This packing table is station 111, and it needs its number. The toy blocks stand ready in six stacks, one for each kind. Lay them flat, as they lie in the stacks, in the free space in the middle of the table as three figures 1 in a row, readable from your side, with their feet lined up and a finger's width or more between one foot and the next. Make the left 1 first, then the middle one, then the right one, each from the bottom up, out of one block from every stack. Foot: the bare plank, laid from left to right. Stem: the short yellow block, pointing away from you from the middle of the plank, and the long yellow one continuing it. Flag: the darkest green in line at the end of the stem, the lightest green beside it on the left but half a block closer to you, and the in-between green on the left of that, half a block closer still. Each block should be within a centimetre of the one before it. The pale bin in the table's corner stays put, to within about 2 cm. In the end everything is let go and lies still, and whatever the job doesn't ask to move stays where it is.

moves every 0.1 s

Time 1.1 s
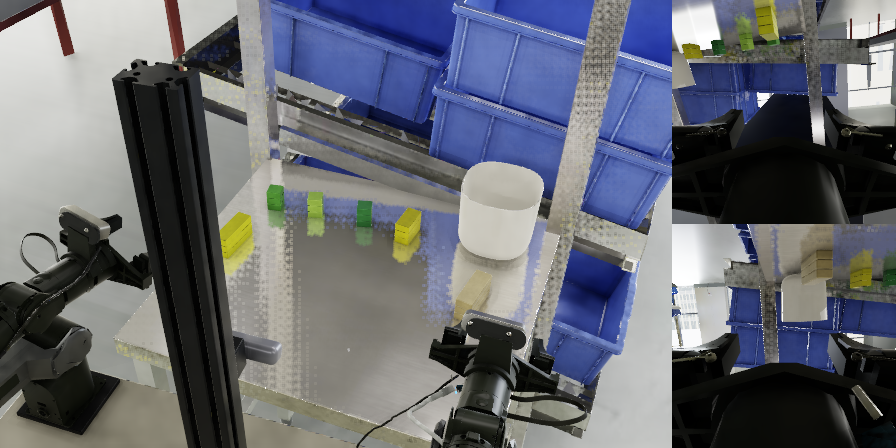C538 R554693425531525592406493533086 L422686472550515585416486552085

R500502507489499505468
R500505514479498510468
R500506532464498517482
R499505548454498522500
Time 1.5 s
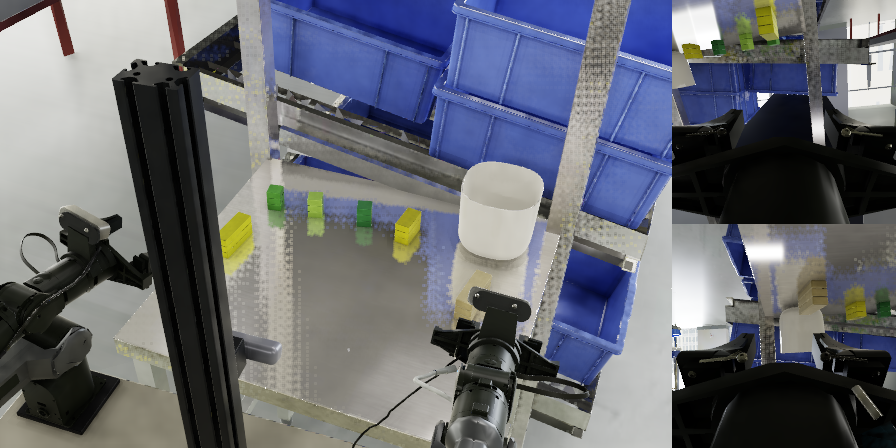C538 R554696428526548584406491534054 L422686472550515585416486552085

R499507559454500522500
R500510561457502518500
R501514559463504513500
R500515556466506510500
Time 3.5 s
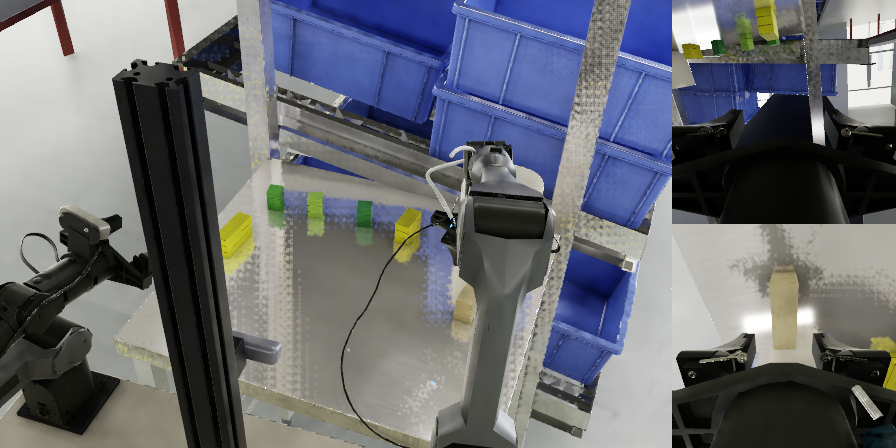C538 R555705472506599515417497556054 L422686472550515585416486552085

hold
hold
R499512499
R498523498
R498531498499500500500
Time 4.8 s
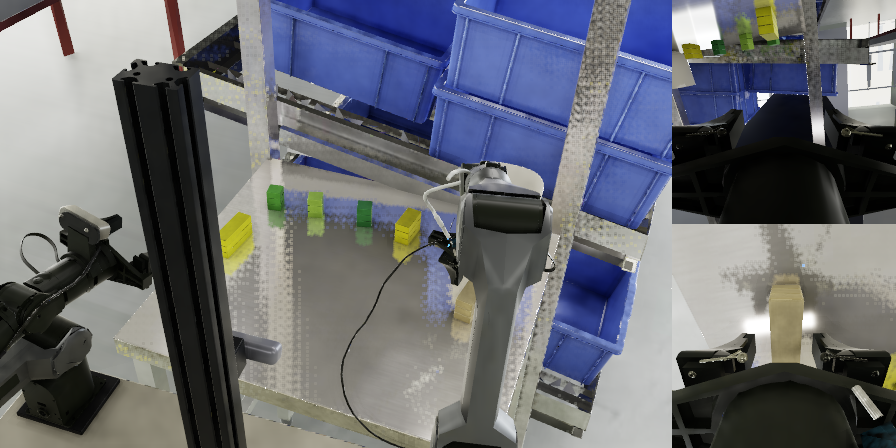C538 R554714471507599513416498555054 L422686472550515585416486552085

R499503500
R499501500500500500460
R499501500500500500460
R500500500500500500475
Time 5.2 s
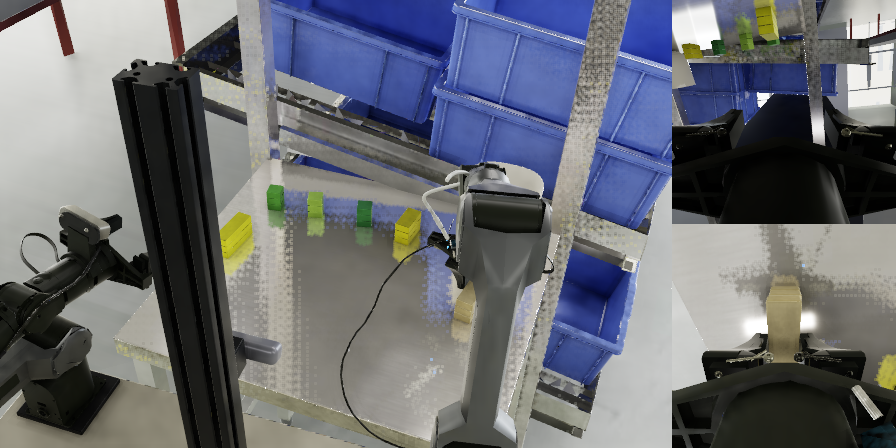C538 R554715471506599513417498555028 L422686472550515585416486552085

R500500500500500500487
R500500500500500500487
R500500500500500500487
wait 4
R500488500504500500490
R500475500507500499490
R491468500509495499490
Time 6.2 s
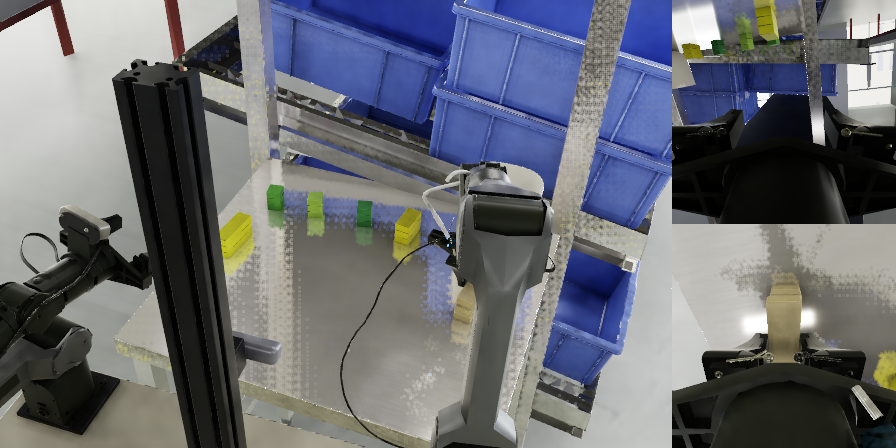C538 R554713471507599515417498555028 L422686472550515585416486552085

R482465500509490499490
R458475495505475499490
R438485491501462498490
R425495488499453498490
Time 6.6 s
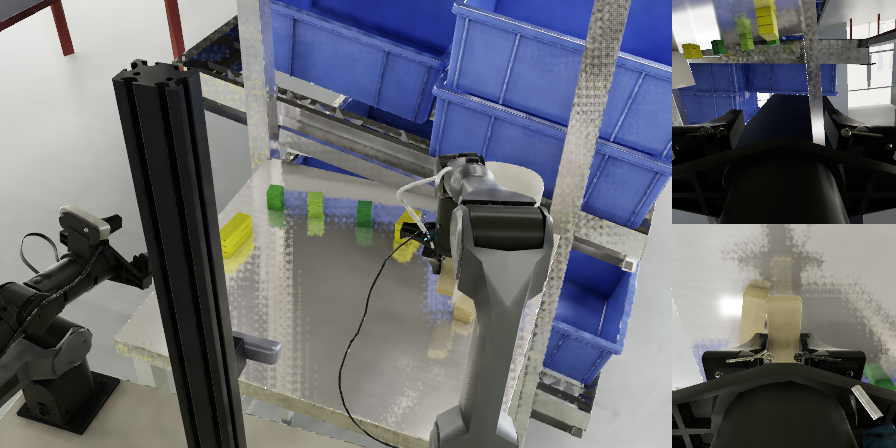C538 R543705470504597523406496535028 L422686472550515585416486552085

R421500486497451498490
R420502486498451498490
R420503486498451498490
R420505486498451498490
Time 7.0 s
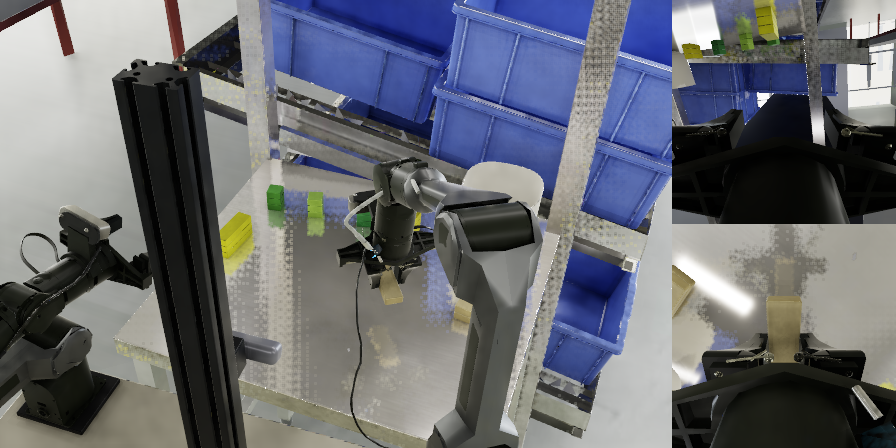C538 R514706466493598519404499472028 L422686472550515585416486552085

R420505487499452498490
R419504488500453499490
R418503488501454500490
R418502487502455500490
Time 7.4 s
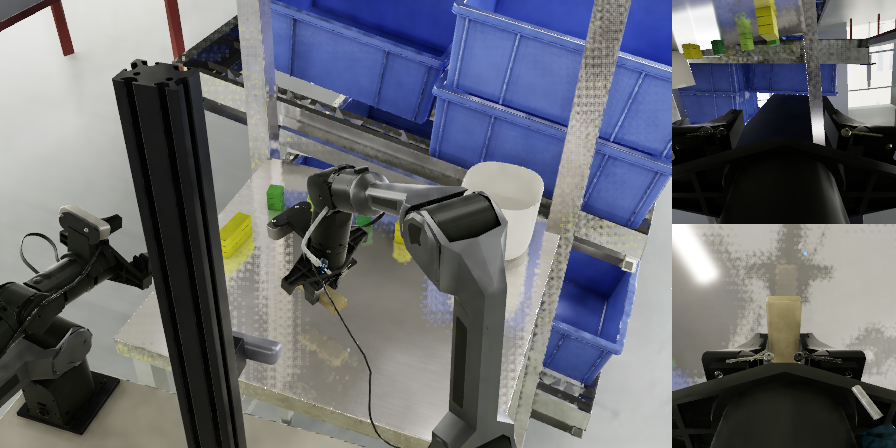C538 R487708463487598514432501427028 L422686472550515585416486552085

R418501486504456501490
R436504489502466501490
R454507492500476501490
R476512496498488499490
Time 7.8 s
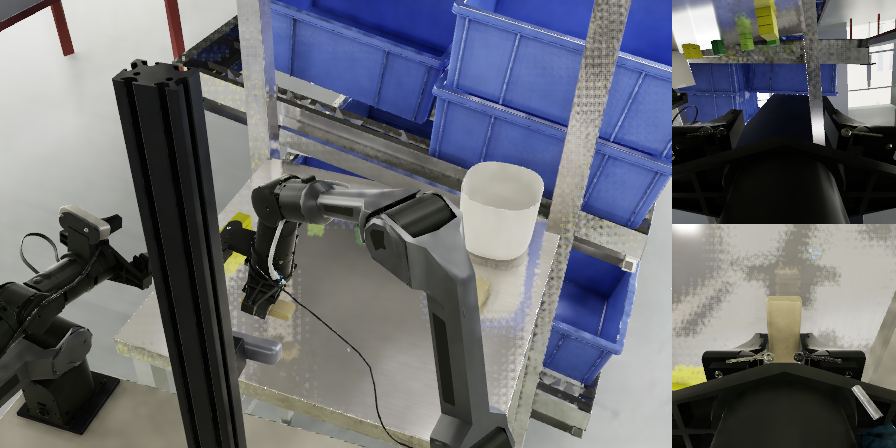C538 R468712461483598509463503407028 L422686472550515585416486552085

R488515497496495498490
R495515497496498498490
R497513498496499499490
R497510499
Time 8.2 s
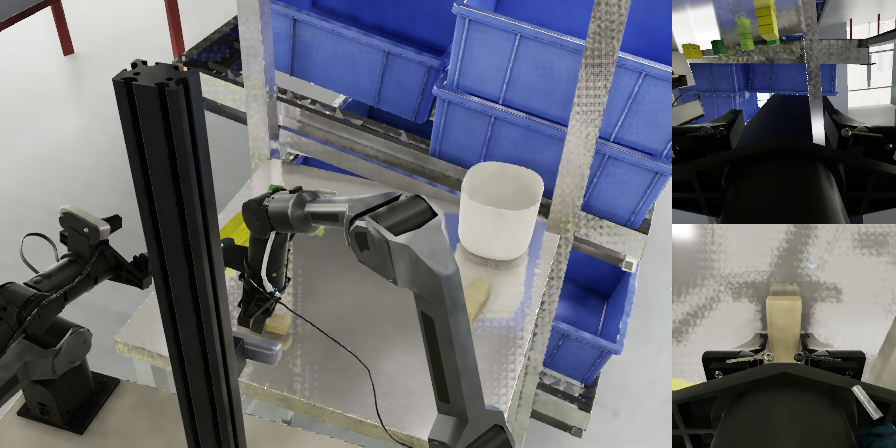C538 R467720460487599504466500406028 L422686472550515585416486552085

R497509500498500501490
R496503501
R497498500
R498497500
R498497500
R498497500
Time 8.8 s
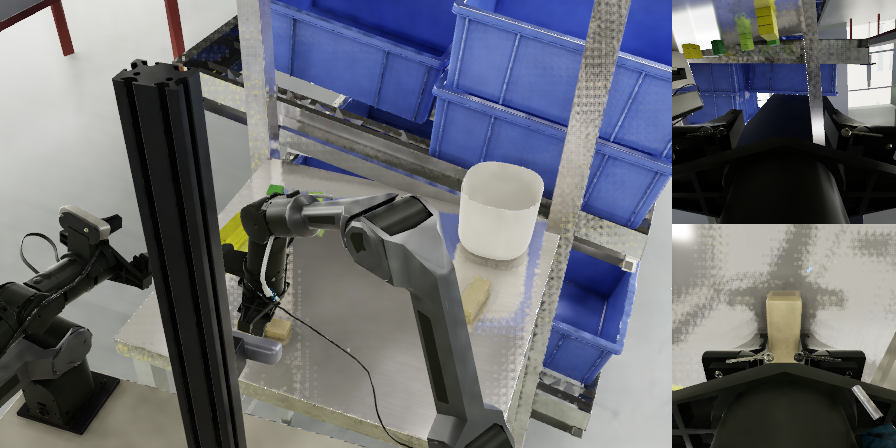C538 R467722460488599504467499406028 L422686472550515585416486552085

R498497500
R498497500
R499497500
R499497500
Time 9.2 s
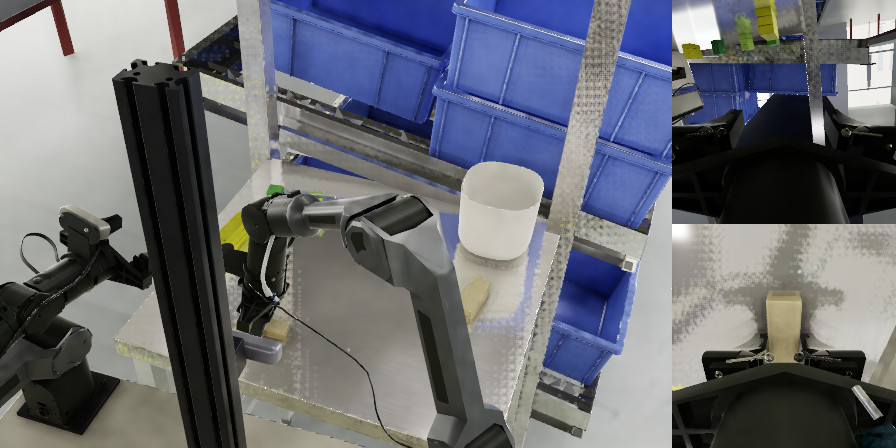C538 R466722459487599503466498406028 L422686472550515585416486552085

R500497501
R500498501
R500498501
R499498501
R499498501
R500498500
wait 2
R500498500500500500514
R500498500500500500514
